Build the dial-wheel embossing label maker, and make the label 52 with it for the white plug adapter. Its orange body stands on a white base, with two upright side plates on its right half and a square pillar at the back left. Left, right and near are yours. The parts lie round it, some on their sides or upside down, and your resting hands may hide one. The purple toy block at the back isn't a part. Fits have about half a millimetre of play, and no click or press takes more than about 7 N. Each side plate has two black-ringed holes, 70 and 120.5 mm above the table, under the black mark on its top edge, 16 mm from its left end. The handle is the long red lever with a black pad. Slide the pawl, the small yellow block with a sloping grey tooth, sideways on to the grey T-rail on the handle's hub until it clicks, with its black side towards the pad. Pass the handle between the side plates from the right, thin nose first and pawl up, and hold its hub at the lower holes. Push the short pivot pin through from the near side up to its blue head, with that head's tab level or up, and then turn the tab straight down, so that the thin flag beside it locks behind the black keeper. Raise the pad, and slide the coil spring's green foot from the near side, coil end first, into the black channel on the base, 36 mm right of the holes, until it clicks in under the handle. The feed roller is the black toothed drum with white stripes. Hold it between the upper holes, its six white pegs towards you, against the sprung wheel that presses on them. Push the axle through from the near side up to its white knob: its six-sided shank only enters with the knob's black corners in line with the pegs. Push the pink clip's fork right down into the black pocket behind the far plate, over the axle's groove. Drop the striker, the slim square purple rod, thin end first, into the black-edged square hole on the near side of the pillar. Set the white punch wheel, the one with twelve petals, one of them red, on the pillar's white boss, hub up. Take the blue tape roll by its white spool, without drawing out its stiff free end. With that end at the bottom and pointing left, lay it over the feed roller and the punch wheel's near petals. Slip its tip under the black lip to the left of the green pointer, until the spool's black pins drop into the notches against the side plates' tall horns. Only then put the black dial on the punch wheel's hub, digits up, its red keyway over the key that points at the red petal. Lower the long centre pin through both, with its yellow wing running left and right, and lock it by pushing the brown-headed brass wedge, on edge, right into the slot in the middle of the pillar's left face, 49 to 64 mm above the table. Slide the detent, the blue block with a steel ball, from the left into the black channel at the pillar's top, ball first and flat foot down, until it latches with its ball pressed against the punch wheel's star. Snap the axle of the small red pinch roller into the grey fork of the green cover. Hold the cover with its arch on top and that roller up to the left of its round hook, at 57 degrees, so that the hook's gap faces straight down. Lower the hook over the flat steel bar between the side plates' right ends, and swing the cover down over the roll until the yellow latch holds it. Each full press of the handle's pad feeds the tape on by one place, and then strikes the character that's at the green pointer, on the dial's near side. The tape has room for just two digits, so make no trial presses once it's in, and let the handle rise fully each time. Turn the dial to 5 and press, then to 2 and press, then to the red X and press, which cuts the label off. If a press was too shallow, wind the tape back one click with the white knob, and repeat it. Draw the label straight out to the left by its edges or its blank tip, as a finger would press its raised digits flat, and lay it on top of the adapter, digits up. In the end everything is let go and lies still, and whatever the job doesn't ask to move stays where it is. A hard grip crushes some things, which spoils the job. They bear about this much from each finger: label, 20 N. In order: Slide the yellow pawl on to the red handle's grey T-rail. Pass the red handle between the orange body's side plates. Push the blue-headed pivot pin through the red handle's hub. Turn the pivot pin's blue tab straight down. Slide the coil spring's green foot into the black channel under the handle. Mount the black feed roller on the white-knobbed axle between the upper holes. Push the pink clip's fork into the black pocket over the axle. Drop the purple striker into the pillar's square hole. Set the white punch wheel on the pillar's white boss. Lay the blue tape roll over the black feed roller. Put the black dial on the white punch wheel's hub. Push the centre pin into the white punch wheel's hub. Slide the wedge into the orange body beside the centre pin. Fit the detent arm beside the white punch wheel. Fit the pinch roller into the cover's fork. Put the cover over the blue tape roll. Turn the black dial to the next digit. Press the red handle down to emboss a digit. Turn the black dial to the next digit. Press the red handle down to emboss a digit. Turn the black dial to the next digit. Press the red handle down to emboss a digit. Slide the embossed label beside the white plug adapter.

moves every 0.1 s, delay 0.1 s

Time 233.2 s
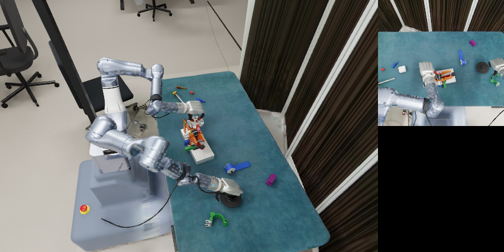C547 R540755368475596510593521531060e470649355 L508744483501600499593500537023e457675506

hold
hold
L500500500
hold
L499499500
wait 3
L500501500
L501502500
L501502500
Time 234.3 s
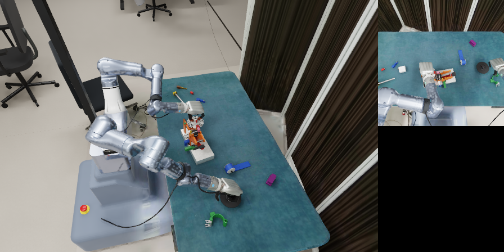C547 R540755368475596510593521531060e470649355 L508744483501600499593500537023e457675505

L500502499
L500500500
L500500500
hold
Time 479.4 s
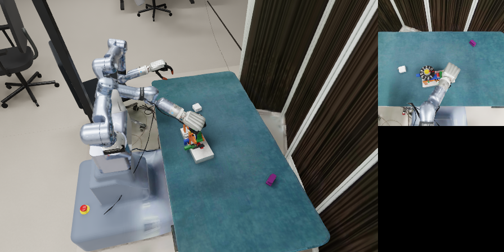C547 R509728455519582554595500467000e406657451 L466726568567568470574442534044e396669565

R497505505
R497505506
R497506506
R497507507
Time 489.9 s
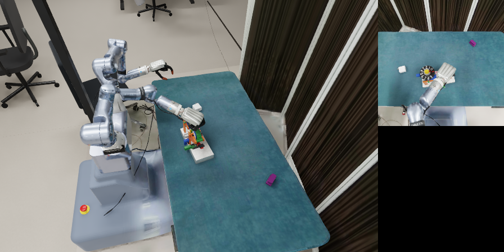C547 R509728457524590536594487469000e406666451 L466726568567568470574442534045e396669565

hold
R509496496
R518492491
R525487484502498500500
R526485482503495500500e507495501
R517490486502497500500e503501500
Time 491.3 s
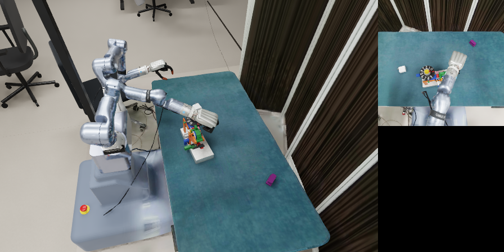C547 R526718446518588545598490482000e414659452 L466726568567568470574442534045e396669565

R505498494
R504499494501498501500
R504498494
R504499495501499500500
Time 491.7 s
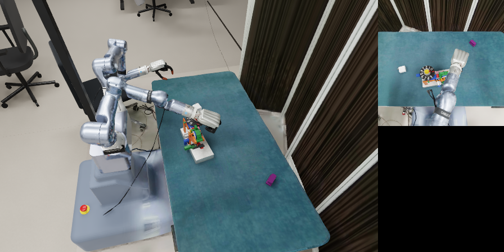C547 R528716445516587546598490484000e416656452 L466726568567568470574442534045e396669565

R502501497
R500502498
R499502498
R499502499
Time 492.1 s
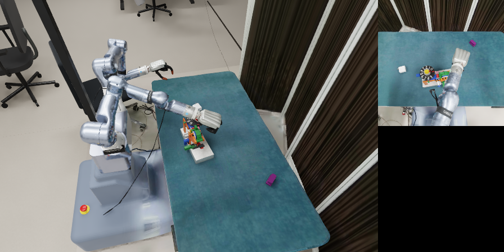C547 R528716444516587547598490485000e417655452 L466726568567568470574442534045e396669565

R499502499
R500502499
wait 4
R500500500501500501500e501498500
R500500501503501500500e501498500
R500500502506503500500e500499500
R500500502506504500500e500499500
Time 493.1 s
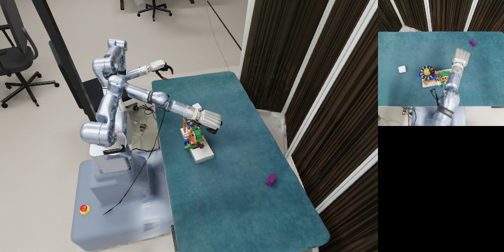C547 R528716444517585550598491483000e418654452 L466726568567568470574442534045e396669565

R500500503509505500500e501498500
R500499504512506500500e501497500
R500499504514507500500e502496500
R500499504516509500500e502496499
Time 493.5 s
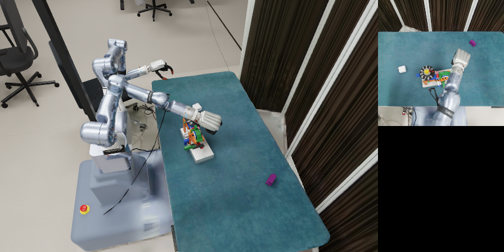C547 R529716446522575562596494474000e418653452 L466726568567568470574442534045e396669565

R500499504518510500500e502495499
R501498504519510501500e503494499
R501498504521511501500e503494499
R502496504524514500500e502495499
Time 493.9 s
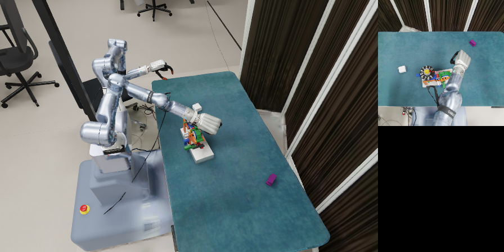C547 R529715449532554577591504459000e419651452 L466726568567568470574442534045e396669565

R502496503525514500500e502495499
R503495503525514501500e503494499
R504493502528516500500e503494499
R504492501529518500500e503493499
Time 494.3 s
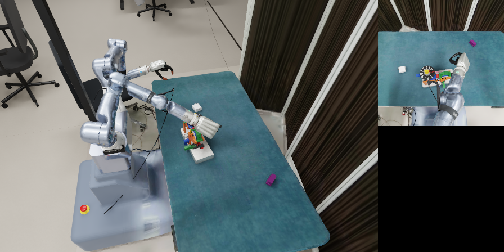C547 R531712450551522583580523445000e420649451 L466726568567568470574442534045e396669565

R504493499529518501500e504492498
R503493498530517501500e504492498
R504492496532519500500e504492498
R504492492533521501500e504492498
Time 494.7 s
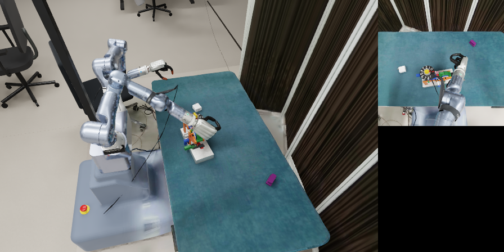C547 R533708450572486568564550442000e421646450 L466726568567568470574442534045e396669565

R503494492533520502500e504492498
R503494490535522501500e505491497
R503495488535523501500e505491497
R501497488534523502500e504491497
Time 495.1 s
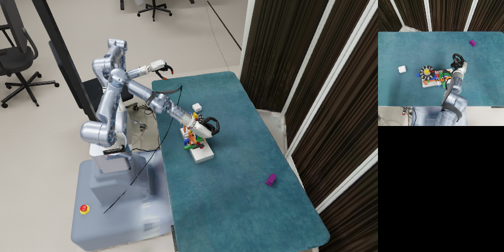C547 R534706446587464534549574454000e423644450 L466726568567568470574442534045e396669565

R500498487535523502500e504491497
R499500488535522501500e505491497
R498502486536524501500e505491496
R497504486536524502500e505491496
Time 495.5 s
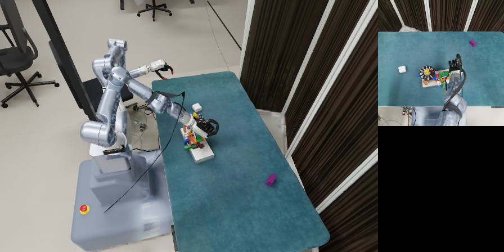C547 R534705441590461481536592484000e424640448 L466726568567568470574442534045e396669565

R496505487536524502500e505491496
R495505488536525502500e504491496
R494507491536524502500e504491496
R494507493536523502500e504491496
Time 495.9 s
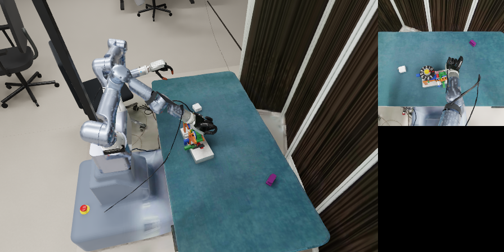C547 R532707435575487435534591522000e426637447 L466726568567568470574442534045e396669565

R493508493536524502500e504491496
R493507496534524501500e504491495
R492508498535524501500e504491495
R493507499535524502500e504492495
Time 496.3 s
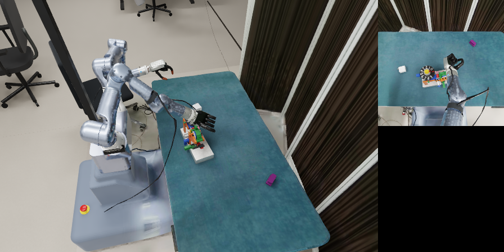C547 R529710433547529417546572552000e428634445 L466726568567568470574442534045e396669565

R494506500533523502500e504492495
R496503502532522500500e504492495
R495503503532522500500e504493495
R496502504531522500500e504493495
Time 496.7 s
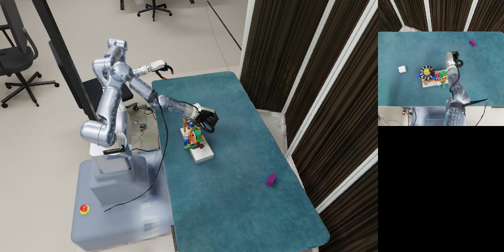C547 R526713433516573434567541562000e430630443 L466726568567568470574442534045e396669565

R498501504530521500500e504493495
R499500504529521500500e504493495
R500498503528520500500e503493495
R500497504527519499500e503494495
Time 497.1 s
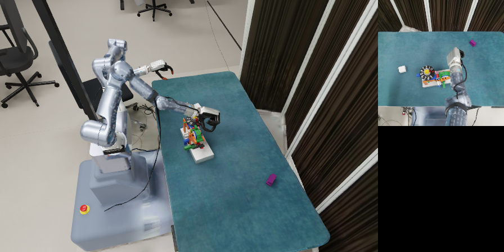C547 R525714435500595470585516550000e431628441 L466726568567568470574442534045e396669565

R501495501524519499500e503494495
R501495501524518499500e503494495
R502495501523517499500e503495496
R502495499521516499500e503495496
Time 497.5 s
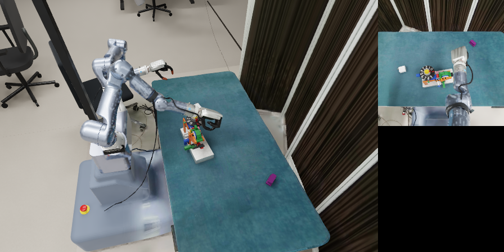C547 R526712436498600501595502532000e432626440 L466726568567568470574442534045e396669565

R503494498519515498500e502495496
R503494497517514498500e502496496
R503495497516513499500e502496497
R502495496514512499500e502496497
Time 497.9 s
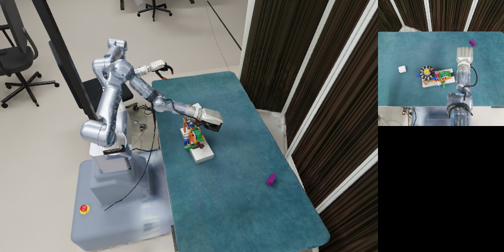C547 R527710436504595532599493508000e433624438 L466726568567568470574442534045e396669565

R502495496512511499500e502497497
R502496497511509499500e501497497
R502497497509507499500e502498498
R501498496506506499500e501498498
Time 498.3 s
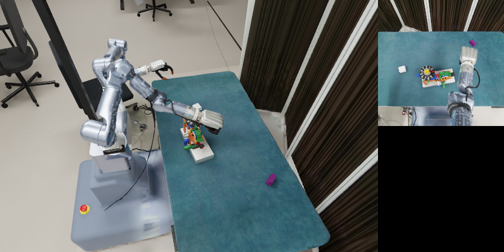C547 R528708435510588546599492493000e433623438 L466726568567568470574442534045e396669565

R501498496504505499500e501499499
R500499498502503500500e500499499
R500499499e500499499
hold
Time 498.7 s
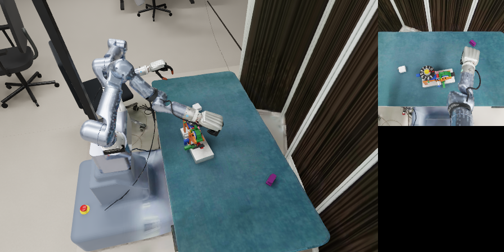C547 R528708434513586549599492488000e434623437 L466726568567568470574442534046e396669565

hold
hold
hold
R498508500502496501500
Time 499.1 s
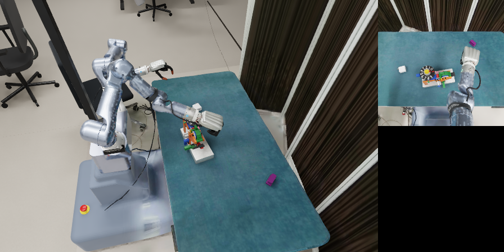C547 R528708434513586549599492488000e435622436 L466726568567568470574442534046e396669565

R495517500504493501500
R491527497504490503500
R489532498505488503500
R488534497506487503500
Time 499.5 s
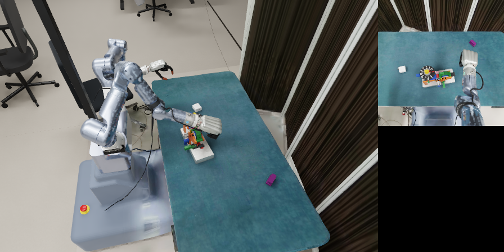C547 R526715435505583555600495500000e445622431 L466726568567568470574442534046e396669565

R488535497506487504500
R493523497503492503500
R493524497503492502500
R491530501506488502500
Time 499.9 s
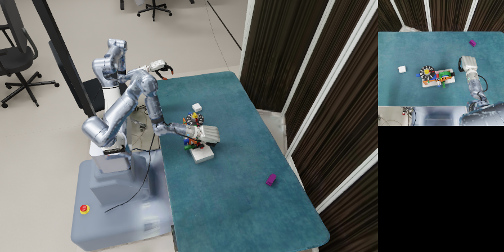C547 R522727435491578562598498517000e462631422 L466726568567568470574442534046e396669565

R492525497504492503500
R493522498504492502500
R494524501505490501500
R493525497503492502500
